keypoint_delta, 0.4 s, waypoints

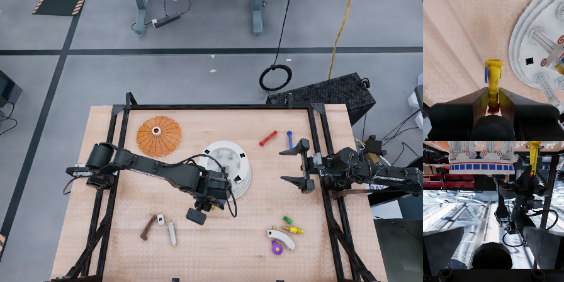R 224 831 276, -100 -1 4, -4 1 -100, 80. L -26 920 169, 23 97 -11, 42 1 91, 13. Camera 1040, -2 91 41, 100 2 0

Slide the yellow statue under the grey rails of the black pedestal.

L537505580496499507517499526
